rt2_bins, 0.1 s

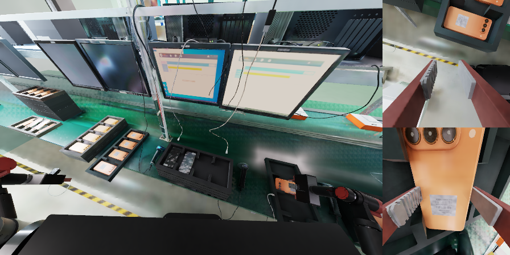R 369 -631 40, 39 -11 -92, 88 -25 40, 68. L 339 739 149, 35 1 -94, 3 -100 0, 30. Base. Head 0 41. Camera 108 -3 789, 73 2 -68, 3 -100 -1

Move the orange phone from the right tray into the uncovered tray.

0 127 128 129 126 121 128 16 128 128 128 128 128 128 146 128 128 128 128 128
